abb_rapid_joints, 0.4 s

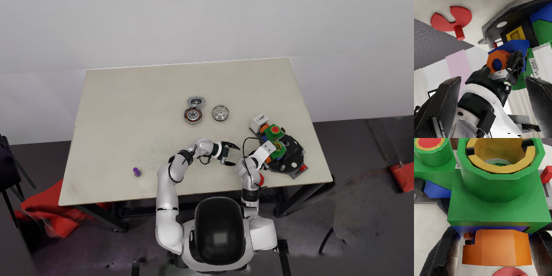R joints -31 2 -11 -13 34 49 -82, 335 -248 99, 45 -73 -51, -85 -53 0, 63. L joints -98 19 -123 44 92 27 46, 329 -111 130, -6 -84 -54, 92 -26 30, 59. Camera -100 35 1049, 49 -3 -87, -5 -100 0
T_ROB_R: MoveAbsJ [-30.6,2.0,-10.7,-13.3,34.0,49.1,-81.6], vmax, fine, tool0;
T_ROB_R: g_MoveTo 63.5;
T_ROB_L: MoveAbsJ [-97.9,19.4,-123.1,43.6,92.4,27.4,46.1], vmax, fine, tool0;
T_ROB_L: g_MoveTo 59.2;

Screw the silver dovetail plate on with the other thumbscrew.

T_ROB_R: MoveAbsJ [-30.2,1.6,-10.3,-12.0,33.2,47.4,-80.5], vmax, fine, tool0;
T_ROB_R: g_MoveTo 48.8;
T_ROB_L: g_MoveTo 60.0;
